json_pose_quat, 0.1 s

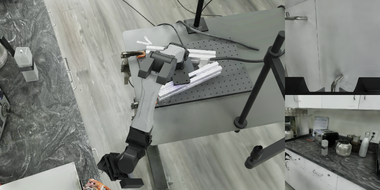R 375 353 69, 70 11 -70, 69 12 71, 28. Camera 321 874 1334, -11 -53 -84, -98 19 0
{"arm": {"position": [0.375, 0.353, 0.069], "rotation": [0.252, 0.595, 0.705, 0.293], "gripper": 0.028}}

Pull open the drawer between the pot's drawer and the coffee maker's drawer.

{"arm": {"gripper": 0.000}}
